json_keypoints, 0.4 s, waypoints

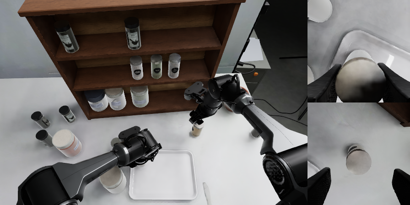R 379 -205 157, 18 4 -98, 57 -82 7, 74. L 259 50 73, 25 9 -96, 36 -93 1, 42. Camera 9 -3 778, 58 -2 -81, -6 -100 -2
{"right": {"points": [357.6, -209.7, 275.2, 351.9, -166.6, 154.0, 405.4, -243.0, 160.4]}, "left": {"points": [229.0, 39.3, 188.6, 269.8, 21.0, 73.0, 247.6, 78.7, 72.6]}}

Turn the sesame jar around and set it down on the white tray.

{"right": {"points": [357.2, -209.8, 276.4, 351.2, -166.5, 155.2, 405.2, -243.4, 161.6]}, "left": {"points": [229.1, 39.1, 208.8, 262.0, 39.7, 92.9, 255.3, 58.6, 92.9]}}
